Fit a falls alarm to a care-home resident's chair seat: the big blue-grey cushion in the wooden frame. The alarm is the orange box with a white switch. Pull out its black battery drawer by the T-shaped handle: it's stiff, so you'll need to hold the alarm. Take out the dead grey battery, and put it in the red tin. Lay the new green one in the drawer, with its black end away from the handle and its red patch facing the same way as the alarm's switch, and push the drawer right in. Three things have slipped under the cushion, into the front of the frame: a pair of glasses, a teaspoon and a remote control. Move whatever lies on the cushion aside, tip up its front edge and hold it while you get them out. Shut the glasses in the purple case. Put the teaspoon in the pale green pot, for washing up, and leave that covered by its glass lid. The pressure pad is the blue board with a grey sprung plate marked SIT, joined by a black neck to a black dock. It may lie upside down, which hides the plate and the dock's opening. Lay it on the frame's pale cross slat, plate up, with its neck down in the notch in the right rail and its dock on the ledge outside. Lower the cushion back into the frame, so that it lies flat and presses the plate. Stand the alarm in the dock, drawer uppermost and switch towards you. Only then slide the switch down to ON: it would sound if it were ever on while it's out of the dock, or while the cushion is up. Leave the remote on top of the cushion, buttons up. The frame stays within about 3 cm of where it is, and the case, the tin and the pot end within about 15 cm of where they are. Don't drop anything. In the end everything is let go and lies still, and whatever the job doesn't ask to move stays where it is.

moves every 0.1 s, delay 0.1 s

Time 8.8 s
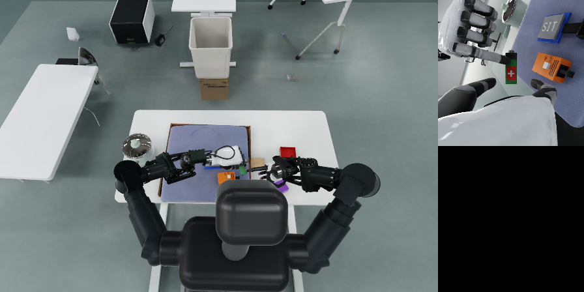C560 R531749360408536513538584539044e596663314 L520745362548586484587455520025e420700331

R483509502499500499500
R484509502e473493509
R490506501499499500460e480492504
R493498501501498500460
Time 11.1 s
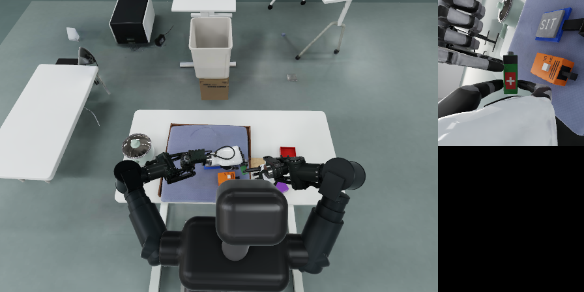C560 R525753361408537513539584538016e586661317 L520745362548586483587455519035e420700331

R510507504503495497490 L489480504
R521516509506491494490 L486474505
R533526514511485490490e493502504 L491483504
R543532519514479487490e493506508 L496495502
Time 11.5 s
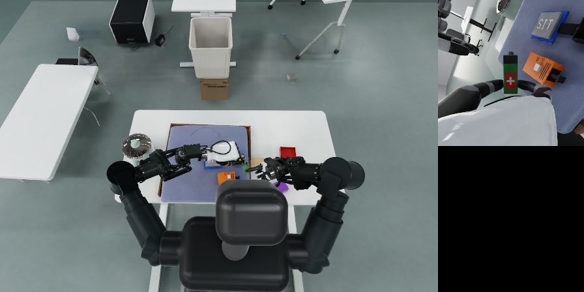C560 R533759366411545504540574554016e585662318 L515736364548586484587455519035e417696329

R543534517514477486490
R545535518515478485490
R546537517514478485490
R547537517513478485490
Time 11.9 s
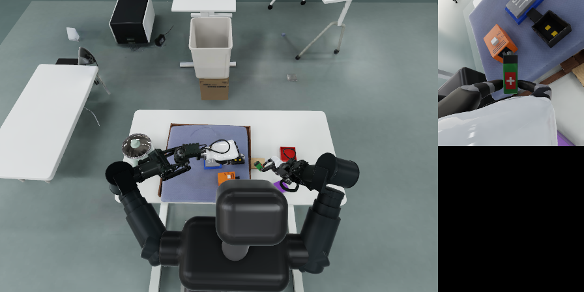C560 R549771374423563489531552580016e585668323 L515736364548586484587455519035e416696328

R548538517514478485490
R548538517514478485490
R549539516513478484490
R549538517514478484490
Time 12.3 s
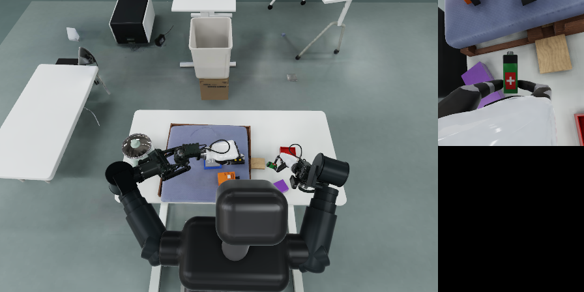C560 R571788384448584485505521598016e588685329 L515736364548586483587455519035e416696328

R549539516514478484490e519553502
R550540515513479484490e523558494
R543536509508487488490
R528533503504491492490
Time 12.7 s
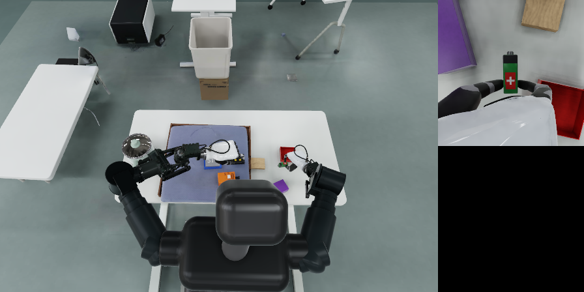C560 R590802393470595493479501598016e595706329 L515736364548586483587455519035e416696328

R509527500501494496490
R501525497498498499490
R495514498497499500490e502511496
R495504499e502501498
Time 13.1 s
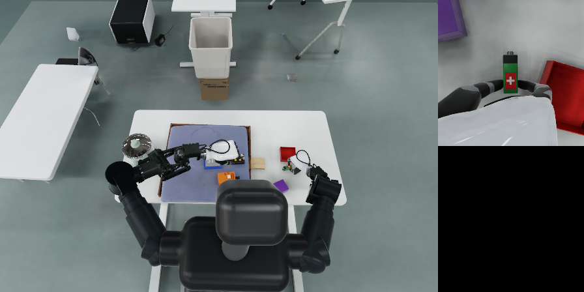C560 R592810393474596494474499597016e596717326 L515736364548586483587455519035e416696328

R502499500
hold
R497499501
R496498501
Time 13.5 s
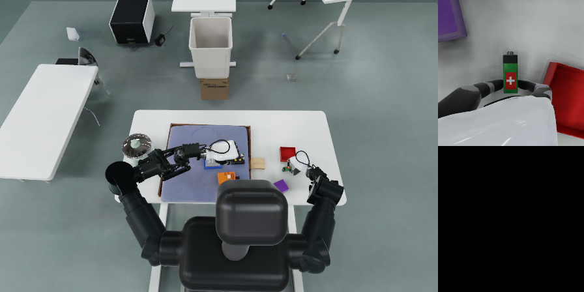C560 R593811392474596493474500597016e598718325 L515736364548586483587455519035e416696328

R496498502
R497499501
hold
hold
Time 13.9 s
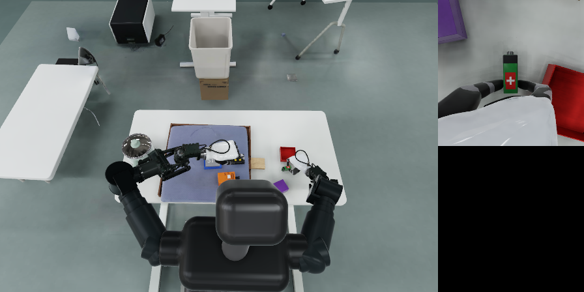C560 R592810393474596492474501596016e597718326 L515736364548586483587455519035e416696328

hold
hold
R500500500500500500529
R500500500500500500529
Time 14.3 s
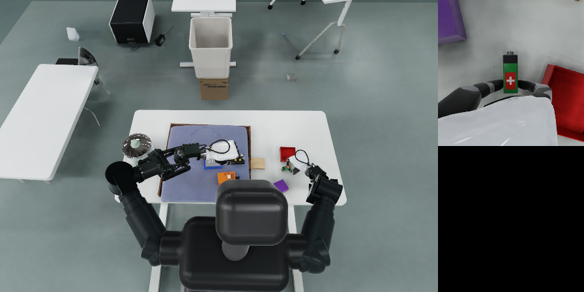C560 R592810393474596492474501596018e597717326 L515736364548586483587455519035e416696328

R500500500500500500518
R500500500500500500505
R501493500
R503485500
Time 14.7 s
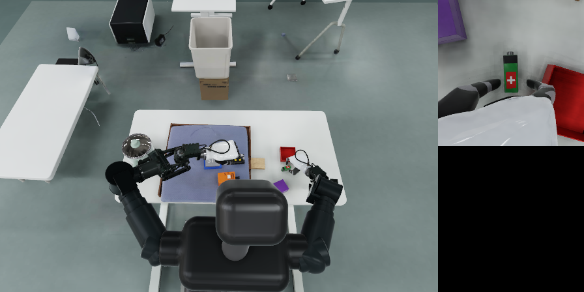C560 R592810392474596491474502596034e598715326 L515736364548586483587455519036e416696328

R503474501500501501500e514473498
R500469500e516468496
R482471494499503505508
R457474488498503510508
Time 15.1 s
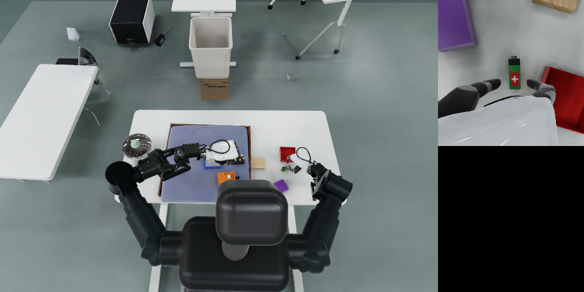C560 R590802391472595490475503597035e600707326 L515736364548586483587455519036e416696328

R444477485498502511509
R444478485498502511508
R442479484497502511509e504484496
R443480483497502511507e506489495
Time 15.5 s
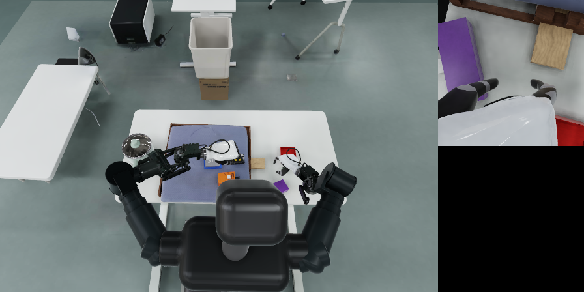C560 R563792384455588487477502597044e599696327 L515736364548586483587455519036e416696328

R451482481496503511509
R446481481496502511508
R444481482497502510509
R448484480496503510507e512518494
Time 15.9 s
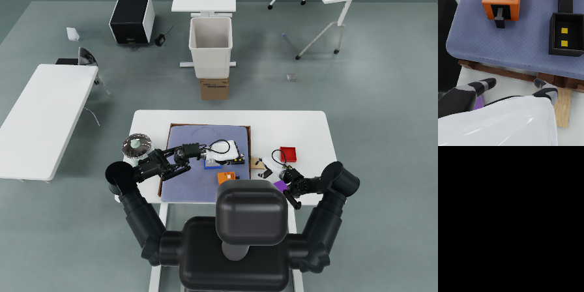C560 R543784377442580485480504598051e600695326 L515736364548586483587455519036e416696328

R452489478495503510509
R452491477494503510508
R461500483496502507506
R475512488497501504500e496533500
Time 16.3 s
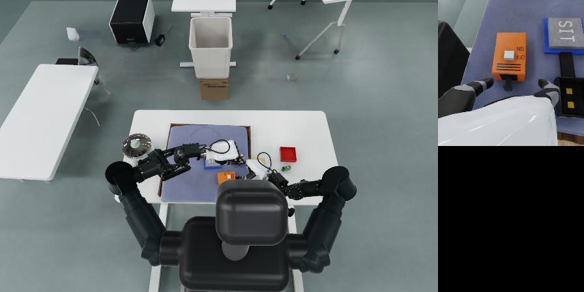C560 R521777370431571484483505598058e602703326 L515736364548586483587455519036e416696328

R489512493
R498508496
R501502500
hold
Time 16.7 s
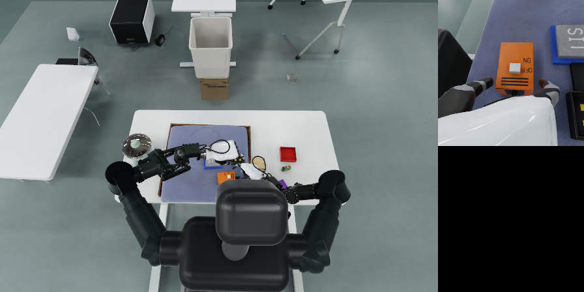C560 R516780368429568483483507598059e601710326 L515736364548586483587455519036e416696328

hold
R500501500
R500502500
R499502500
R499502500e506514493
R499502499e508517491
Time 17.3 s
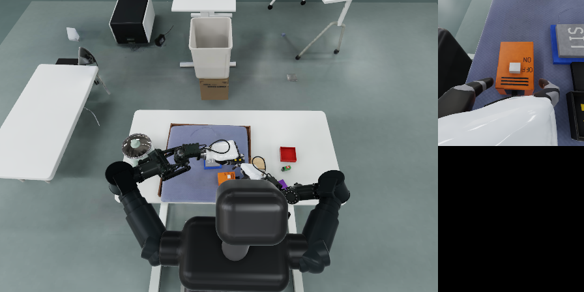C560 R515779368429568483483506598059e601711325 L515736364548586483587455519036e416696328

R504510496
R501505498
R499502500
R499502501e504512493
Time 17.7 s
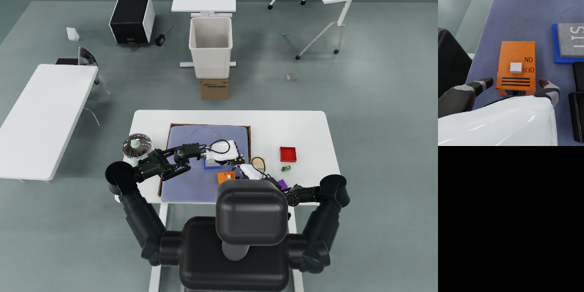C560 R516781367429568483483507598059e603715323 L515736364548586483587455519036e416696328

R499502500e506515491
R502509497
R501505499
R499502500
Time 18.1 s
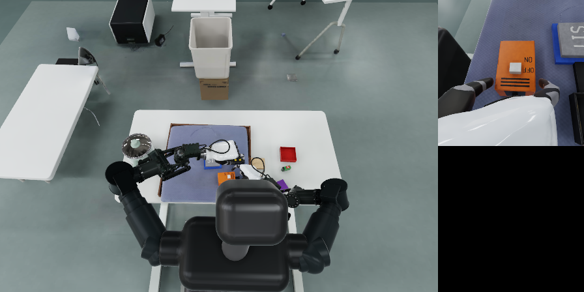C560 R515782367429568483484507598059e604719321 L515736364548586483587455519036e416696328

R498502500e503510494
R498502500e503512493
R501507497
R500504499
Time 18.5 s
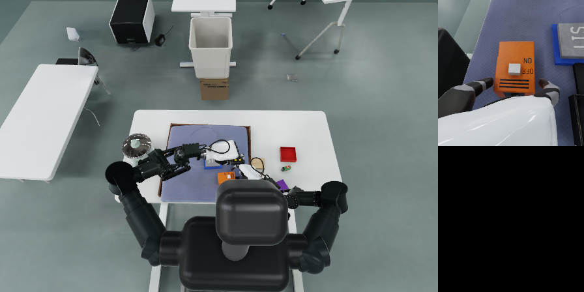C560 R515783367429568483484507598059e604722320 L515736364548586483587455519036e416696328

R499502500
R498502500
R498502500e502510494
R498502500e502512492
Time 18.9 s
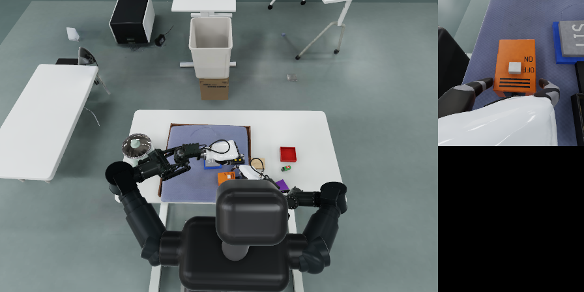C560 R514783368429568484483506598059e604723320 L515736364548586483587455519036e416696328

R500507497
R500505498
R499502500
R499502500
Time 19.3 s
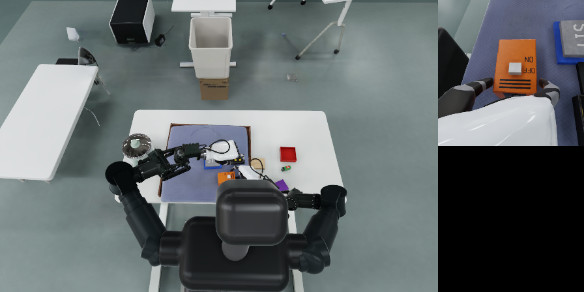C560 R514785367429568483484507598059e604726318 L515736364548586483587455519036e416696328

R499502500
R499502500e501509494
R499502500e501510493
R500506497
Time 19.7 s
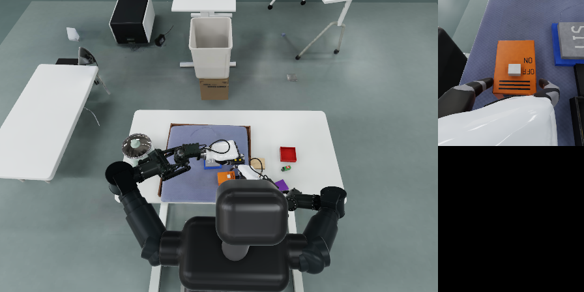C560 R513785368429568484483506598059e604728317 L515736364548586483587455519036e416696328

R499504499
R498502500
R498502500
R499502500
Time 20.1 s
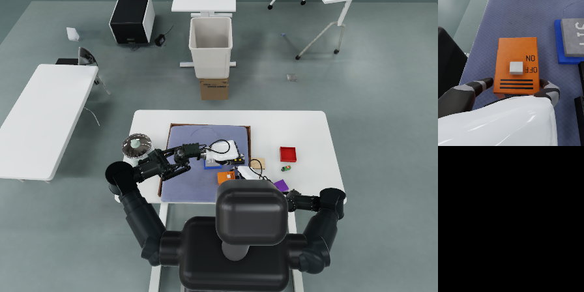C560 R513786367429568483484507598059e603729316 L515736364548586483587455519036e416696328

R499502500
R499502500e500508495
R498502500e500509494
R499506497
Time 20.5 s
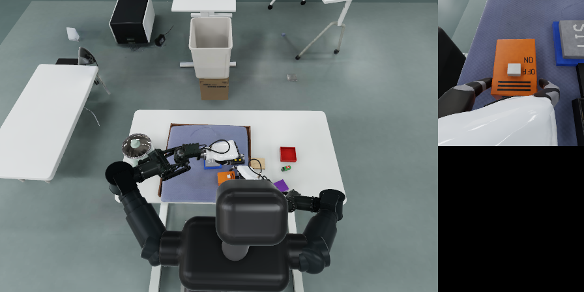C560 R512787368429568484483506598059e603731316 L515736364548586483587455519036e416696328

R499503499
hold
R499501500500499500460
R499500500500499500460
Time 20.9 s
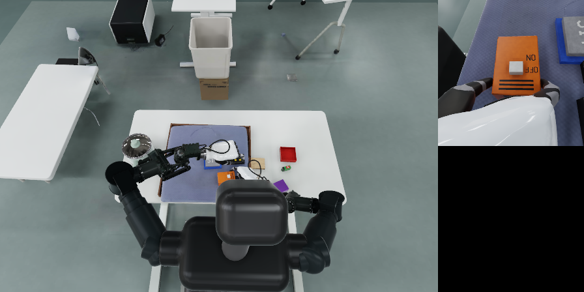C560 R512788367429568483483507598057e603732315 L515736364548586483587455519036e416696328

R500500500500500500460
R500500500500500500460
R500500500500500500460
hold
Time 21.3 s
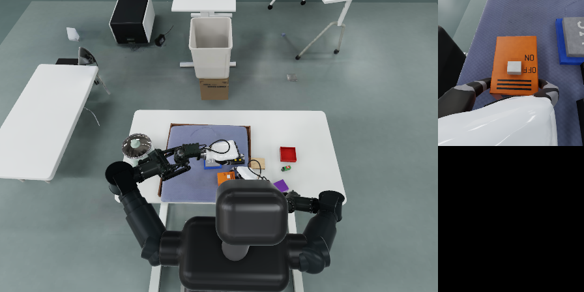C560 R512788367429568483483507598055e603731315 L515736364548586483587455519036e415696327

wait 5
R500484501 L493496490493496499507
R499467501501499500490 L486492480485492498507
R490450515509488497490 L475486466476486497514
R482446526515478493490 L467482457469482496512
R484451530516481494490 L463487463468481496516
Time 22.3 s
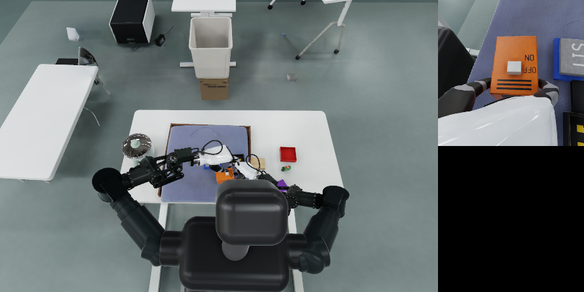C560 R509775369434572478471503596055e604725318 L508732354555577467580461545047e407694319

R487462524513486495490 L462495473468481497513
R493480513507492498490 L459508489468480497507
R497490506503498500490 L458518502468479497500
L457529516468478497500
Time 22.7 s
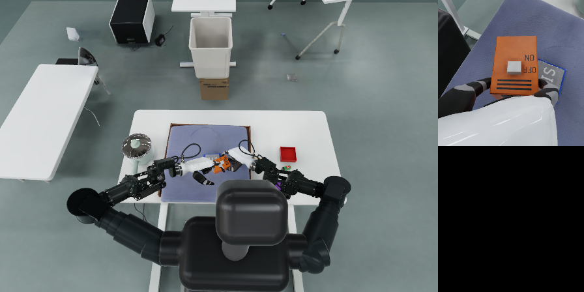C560 R505763377442578478455492589055e602717323 L492731346571553453561489579058e397692303

R499498500 L457536525468478497500
R498498500 L462537526467480496500
R499498500 L469534525467481494500
L478531522467482492500
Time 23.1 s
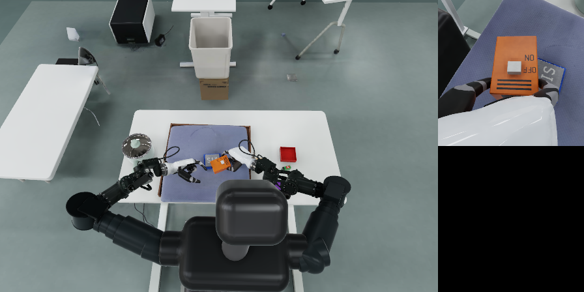C560 R505763377442579478455492589055e602717323 L475744357588525458535528590059e395695301

L483529519467483491500
L489526518466484490500
L492525517466485490500
L502522514467485488500
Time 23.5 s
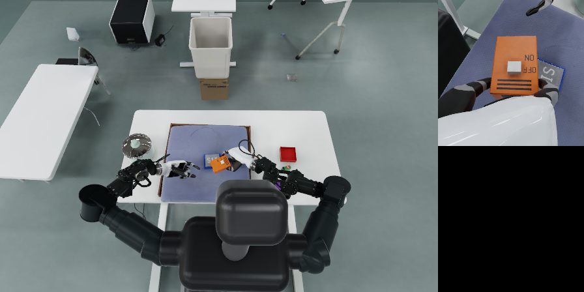C560 R505763377442579478455492589055e602717323 L467756367597493479520566572059e398700309

L510519512468484488500
L523514508468483487500
L532509507469482486500
Re499495502 L531506501476487489500
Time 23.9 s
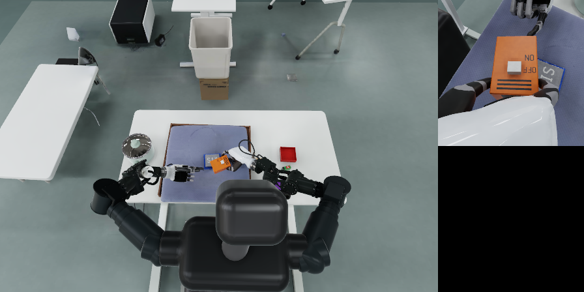C560 R505763377442579478455492589055e602716323 L472764373595471514521589539059e403706316

Re499495502 L525503499483491492500
L514501499491496495500
L506500498
R500502499
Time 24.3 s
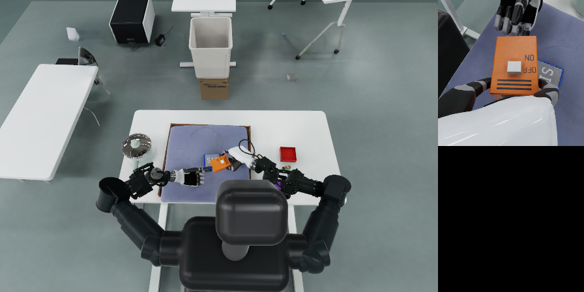C560 R505763377442579479455491589055e602716324 L479766373589467532527594523059e405709318

R500502499
hold
hold
hold
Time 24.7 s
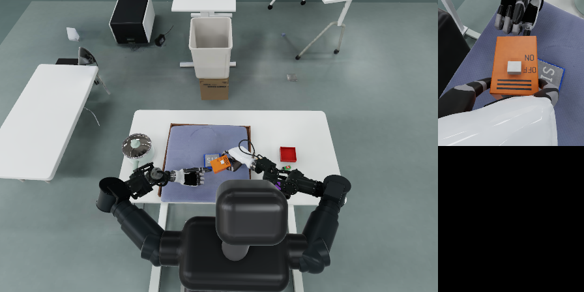C560 R505763377442579478455491589055e602715324 L480766373589467532527594523059e405709319

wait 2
L508497502
L516494505
L521492506
L521492506501501499500
L513495503501501499460
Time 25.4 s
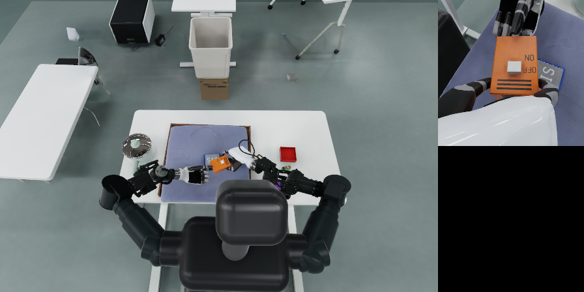C560 R505763377442579479455491589055e602715324 L486764375589466531527594522059e407709321

L504499501500500499460
L499500501500500500464
L499500501500500500464
L499500501500500500464
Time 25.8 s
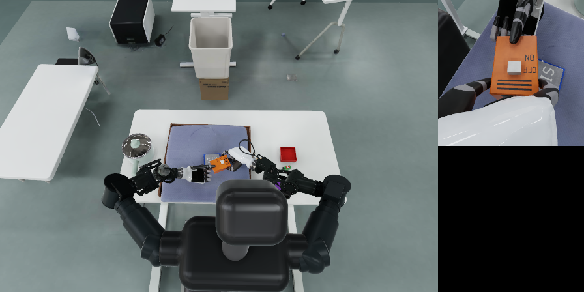C560 R505763377442579479455491589056e602715324 L488764375589466530528593522041e408709322

hold
hold
hold
R500500500500500500514
R500500500500500500514
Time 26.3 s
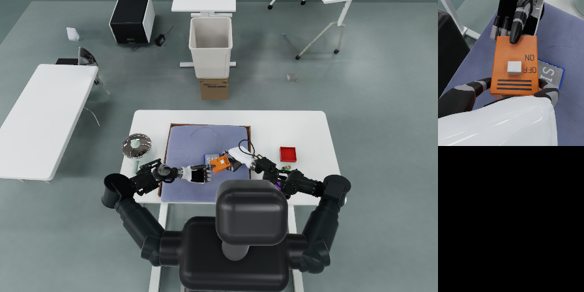C560 R505763377442579479455491589056e602715324 L488764376589466530529593522041e408709322

R500500500500500500511
hold
hold
hold
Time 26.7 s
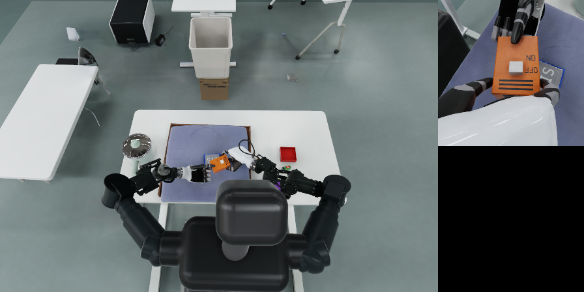C560 R505763377442578479455491589059e602715323 L488764376589466531528593522041e408709322

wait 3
R506492501
R511483501
R515479503501498498500 L503504494497493500490
R515480505502496497500 L506508489493486500490
R512487509505491493482 L509513479488478500490
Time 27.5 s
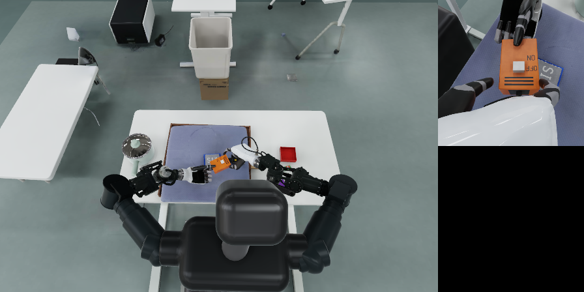C560 R509757377444579477453492588059e605711323 L488765374586467539526594522041e407710321

R508496511506487489482 L512517475486472501490
R506507512507484485480 L512514474488478500490
R503514510509482483489 L511509480491484499490
R500521504508484485500 L507504490495492499490
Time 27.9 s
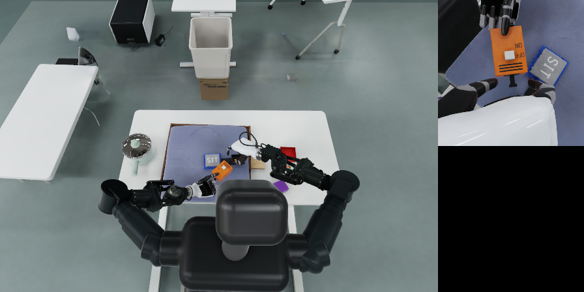C560 R513759381469592475431496572034e603705325 L491772364564479574518598512041e405713318

R497526500506487487500 L505500494
R497517498503493492500
R496503499
R499500501
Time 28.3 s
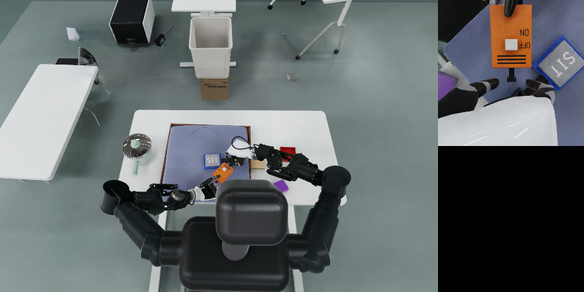C560 R512766381483596478423501564034e598704327 L492772363563479575519598511041e406715318

hold
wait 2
R499509499
R497518497499500501500
R496523496
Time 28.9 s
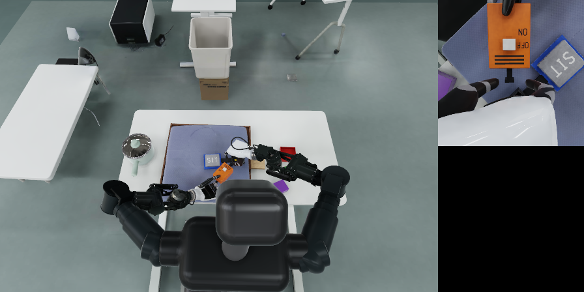C560 R512768381483596478423501564034e598705328 L493772363563479575519598511041e406715318

R496523496499499501500
R496514497499499501468
R498506498499500501468
hold
